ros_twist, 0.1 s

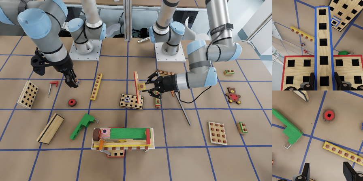R 510 -251 273, 0 0 -100, -94 -35 0, 59. L 523 96 239, -14 -84 -52, 90 11 -43, 32. Camera 869 24 809, -50 5 -87, 2 100 4

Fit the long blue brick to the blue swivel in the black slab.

right_twist: {linear: {x: 0.000, y: 0.000, z: 0.000}, angular: {x: 0.00, y: 0.00, z: 0.00}}
right_gripper: {position: 0.058}
left_twist: {linear: {x: -0.024, y: -0.051, z: 0.008}, angular: {x: -0.15, y: -0.40, z: -0.24}}
left_gripper: {position: 0.000}
